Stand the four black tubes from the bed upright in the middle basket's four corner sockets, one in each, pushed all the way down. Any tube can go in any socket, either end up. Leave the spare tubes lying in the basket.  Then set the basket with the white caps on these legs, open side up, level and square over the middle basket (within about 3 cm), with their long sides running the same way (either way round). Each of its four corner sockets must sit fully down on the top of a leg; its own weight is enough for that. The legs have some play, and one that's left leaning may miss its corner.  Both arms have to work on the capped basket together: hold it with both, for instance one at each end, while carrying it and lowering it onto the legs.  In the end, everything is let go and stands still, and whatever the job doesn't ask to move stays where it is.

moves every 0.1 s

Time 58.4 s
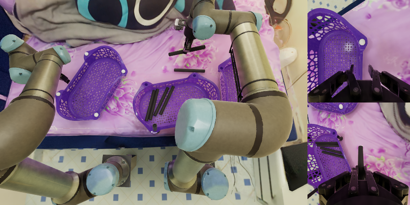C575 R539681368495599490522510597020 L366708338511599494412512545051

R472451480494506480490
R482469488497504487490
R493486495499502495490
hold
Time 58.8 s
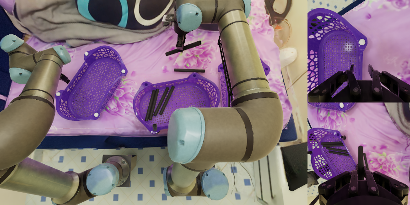C575 R533671364509599486528511595020 L366708338511599494412512545051

R500497501
hold
hold
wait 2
R498501499499500499490
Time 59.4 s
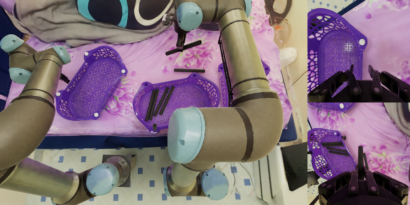C575 R533671364509599486528511595020 L366708338511599494412512545051

R490505495497502497490
R478511489493504494490
R466516483489507490490
R458519478487508486490
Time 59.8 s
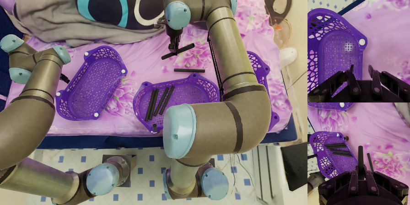C575 R525675360516596476535518592020 L366708338511599494412512545051

R453519474487508482490
R451519470488507479490
R450517467489506476490
R451515465491505474490
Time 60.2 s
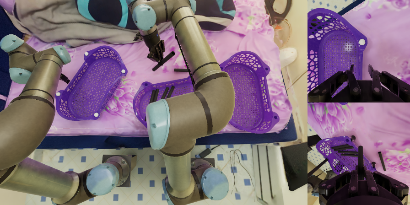C575 R509681350535585461547520586020 L366708338511599494412512545051

R453513465493503473490
R457510467496501474490
R462508471499499476490
R469505476500498480490
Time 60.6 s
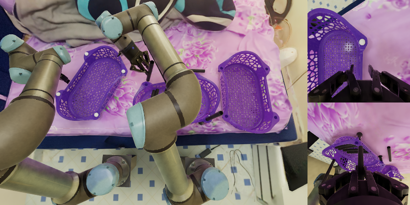C575 R493684338559567455554509584020 L366708338511599494412512545051

R476504481501498484490
R486502488501498490490
R494501495501499495490
hold
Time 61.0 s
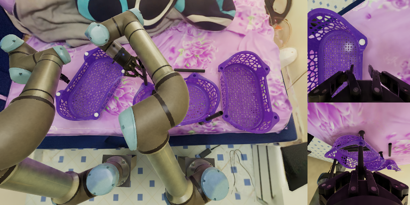C575 R486685333570557457553500585020 L366708338511599494412512545051

hold
hold
hold
R500505501
R501508501
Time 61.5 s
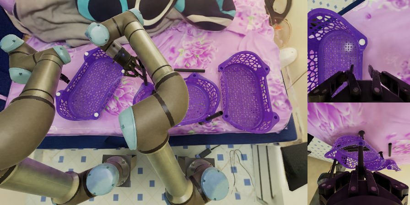C575 R486686333570557457553500585020 L366708338511599494412512545051

R501510501
R501509501
R500509501
R500508500
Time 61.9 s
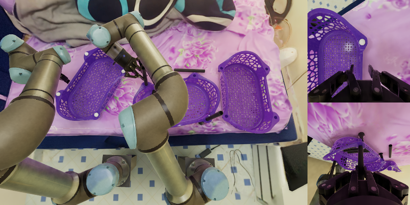C575 R487689333570557457553500585020 L366708338511599494412512545051

R500507500
R500507500
R500507500
R500506500
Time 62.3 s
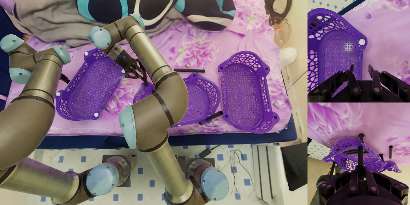C575 R487691333570557457553500585020 L366708338511599494412512545051

R500505500
R500504500
R500504500
R500504500
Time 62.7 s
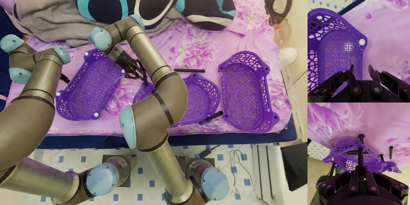C575 R487693333570557457553500585020 L366708338511599494412512545051

R500504500
R500504499
R500503500
R500503500
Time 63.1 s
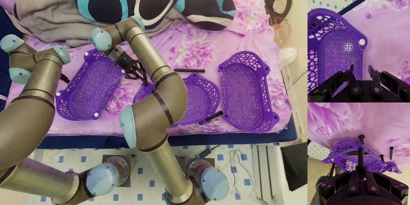C575 R487694333570557457553500585020 L366708338511599494412512545051

R500503500
R500503500
R500503500
R500503500
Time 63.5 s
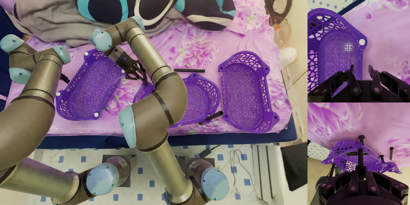C575 R487695333570557457553500585020 L366708338511599494412512545051

R500504500
R500503500
R500502500
hold
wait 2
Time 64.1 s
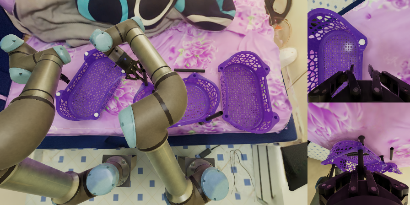C575 R487695333570557457553500585020 L366708338511599494412512545051

R500501500500500501531
R500501500500500501531
R500500500500500501531
R500498500500500500520
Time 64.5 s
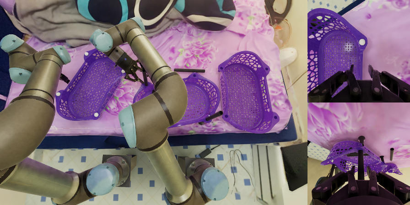C575 R487696333569558457553500585043 L366708338511599494412512545051

R492489505500500500508
R484482510
R477477514
R477478513
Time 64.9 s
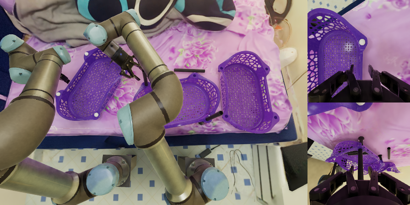C575 R482690336569558457553500585051 L366708338511599494412512545051

R478478513
R480481511
R488490506
R495498502
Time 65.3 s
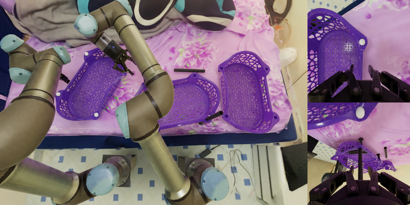C575 R475682341569558457553500585051 L366708338511599494412512545051

R500502499
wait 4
R501501501499500501500
R505503503498501503500
R511508507496502506500
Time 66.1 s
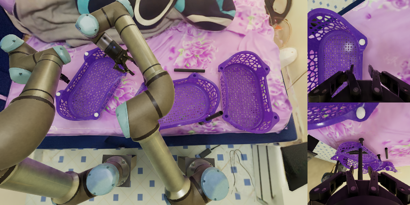C575 R476684341568558455553503585051 L366708338511599494412512545051

R518512511495504509500
R523516515494505512500
R528518517493506516500
R532522519492506519500
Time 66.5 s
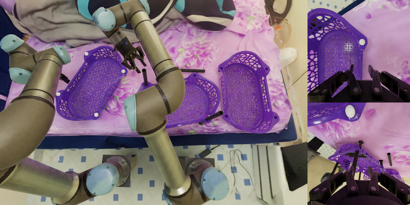C575 R485690347554565446557519580051 L366708338511599494412512545051

R536524520493506522500
R540526522495506524500
R544526522497505527500
R547527522498504529500
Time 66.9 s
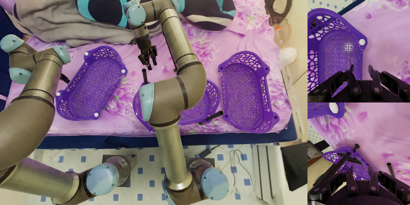C575 R497698353532573440554539575051 L366708338511599494412512545051

R549527521501503530500
R552526521504503530500
R553524519507503530500
R555522518510502530500
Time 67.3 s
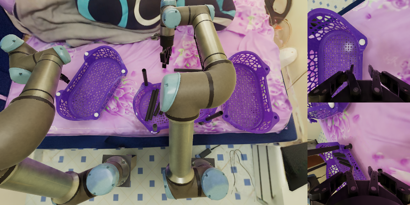C575 R518709362495582443536555576051 L366708338511599494412512545051

R555520515514500529500
R555518513517499527500
R554515509519499525500
R552512507520499522500
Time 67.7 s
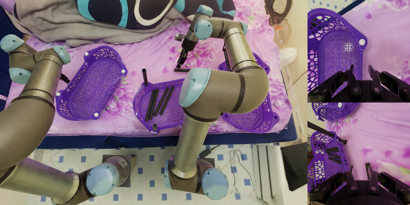C575 R538716366466586461518546587051 L366708338511599494412512545051

R550509504521498519500
R547507502522498516500
R544505500521498513500
R539503498520498511500
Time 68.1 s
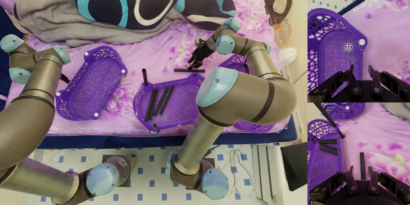C575 R553718367451585482509526596051 L366708338511599494412512545051

R535501497518498508500
R529500496517499506500
R523499497514499504500
R517499497510499503500
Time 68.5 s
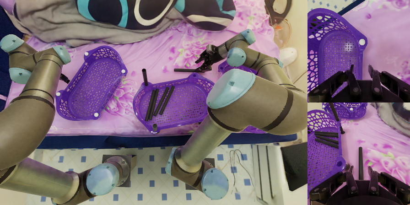C575 R565719365443582500505504600051 L366708338511599494412512545051

R511499498506499502500
R505500499
hold
hold
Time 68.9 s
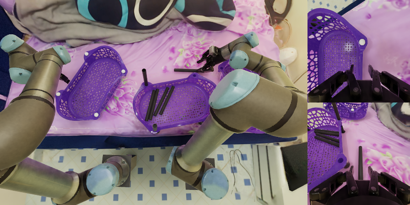C575 R567718365442582503505500600051 L366708338511599494412512545051

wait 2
R499506500
R497512500
R495517500
R494517500
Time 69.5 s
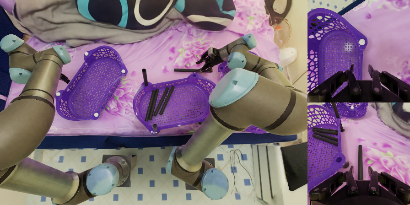C575 R566722365443582503505500600051 L366708338511599494412512545051

R494517500
R494517499
R494517499
R495515499
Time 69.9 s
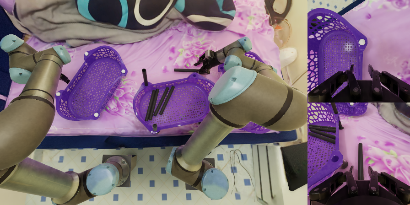C575 R564728365443582503505500600051 L366708338511599494412512545051

R496514500
R496513500
R496511500
R497508499
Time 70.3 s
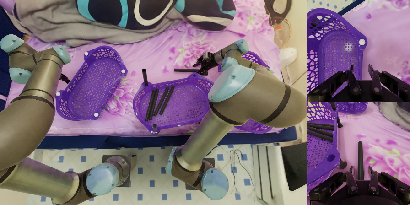C575 R563732365443582503505500600051 L366708338511599494412512545051

R498505499500500500460
R498504499500500500460
R498503500499500500460
R499502500499500500468
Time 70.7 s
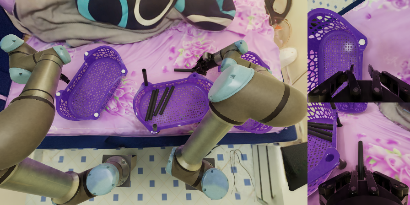C575 R563732365443582503505500600020 L366708338511599494412512545051

R500502499499500500481
R500502499500500500481
R501497499500500500481
R502492499
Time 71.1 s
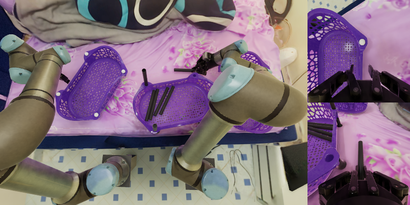C575 R563732365443582503505500600019 L366708338511599494412512545051

R504480498
R505471498
R505456496501499496490
R505447495503498493490
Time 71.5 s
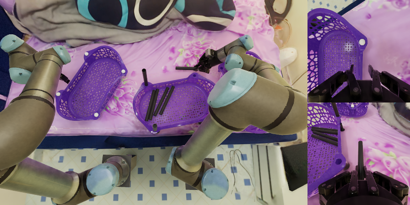C575 R564723364443582502504500600019 L366708338511599494412512545051

R503440494505495487490
R502441493506493483490
R499441492506492480490
R499442491506493481490
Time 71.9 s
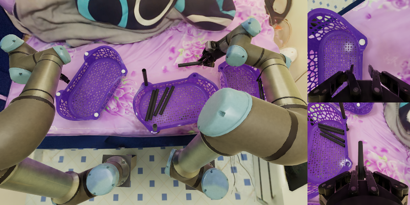C575 R565699362463593505495492600019 L366708338511599494412512545051

R498441491507493481490
R498441490507492481490
R497441491507492481490
R497441491506492481490
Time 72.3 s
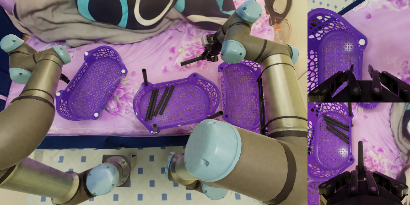C575 R564680358483598510484487598019 L366708338511599494412512545051

R498462495504496488490
R499483498502498494490
hold
hold
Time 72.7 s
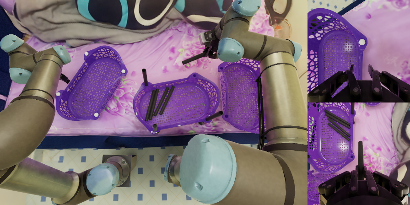C575 R564671357493599513479486597019 L366708338511599494412512545051

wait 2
R500502500500499499490
R500506501501497495490
R501512503503494490490
R502517505505490484490
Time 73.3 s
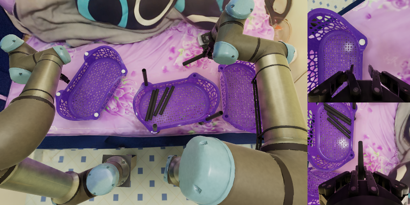C575 R564673358501599516473485595019 L366708338511599494412512545051

R502518506507488480490
R501517505508487477490
R499513503509487475490
R498508500509487473490
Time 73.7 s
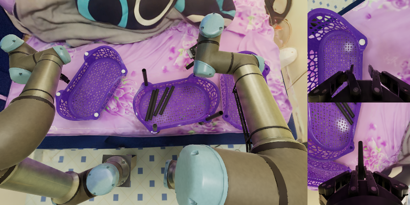C575 R564679360526592528453487587019 L366708338511599494412512545051

R496502496510488472490
R494497491510490473490
R493492486510492475490
R493488482509493477490
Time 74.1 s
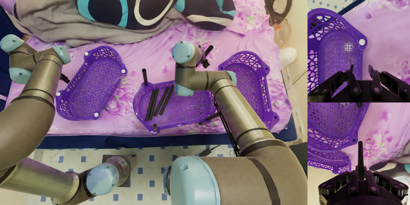C575 R562677356551574544439494579019 L366708338511599494412512545051

R494486479509495480490
R494487479507497484490
R495490482506499489490
R497494489503499493490
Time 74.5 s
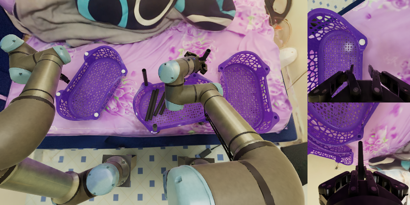C575 R560672349562559552436499577019 L366708338511599494412512545051

R499498495502499497490
hold
hold
hold
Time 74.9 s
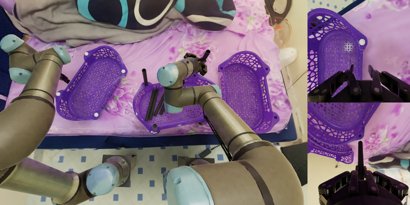C575 R560672348562557553435500576019 L366708338511599494412512545051

hold
R500505500
R500508499
R499509499
R499509500
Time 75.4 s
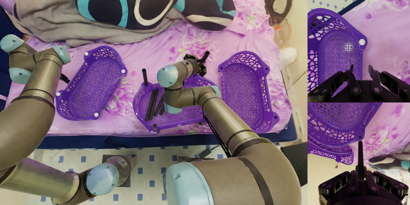C575 R560674348562557553435500576019 L366708338511599494412512545051

R500510500
R500511500
R500511500
R500511500
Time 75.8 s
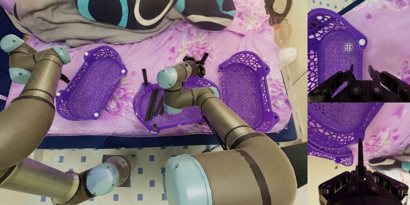C575 R560678348562557553435500576019 L366708338511599494412512545051

R500510499
R500509500
R500506500
R500506500
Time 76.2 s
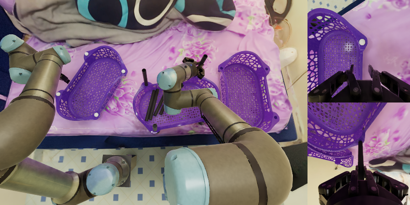C575 R560681348562557553435500576019 L366708338511599494412512545051

R500506499
R500507500
R500506500
R500506500
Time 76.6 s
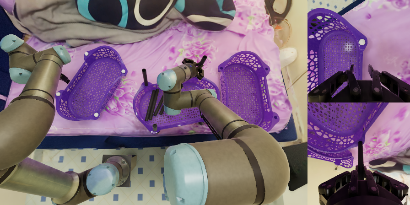C575 R560683348562557553435500576019 L366708338511599494412512545051

R500505500
R500504500
R500504500
R500504500
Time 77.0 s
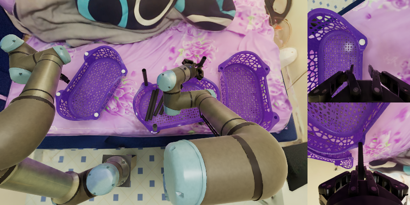C575 R560685348562557553435500576019 L366708338511599494412512545051

R500503500
R500503500
R500503500
R500503500
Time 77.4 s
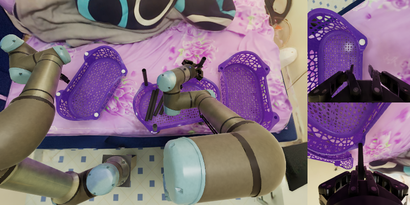C575 R560686348562557553435500576019 L366708338511599494412512545051

R500502500
R500503499
R500503499
R500503500
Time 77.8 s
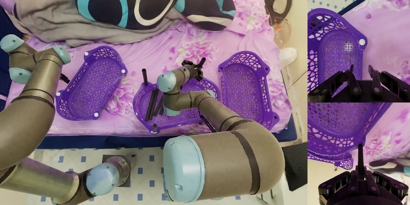C575 R560687348562557553435500576019 L366708338511599494412512545051

R500502500
R500503500
hold
hold
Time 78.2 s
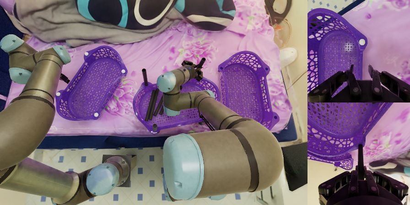C575 R560688348562557553435500576019 L366708338511599494412512545051

hold
hold
hold
R500500500499500500531
R500500500499500500531
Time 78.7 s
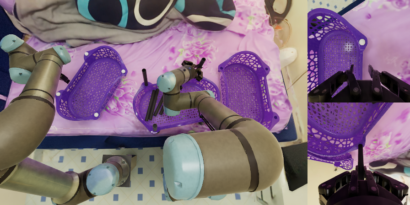C575 R560688348562558553435500576025 L366708338511599494412512545051

R500499500499500500531
R500497501501500500520
R493489495501500500508
R486482488
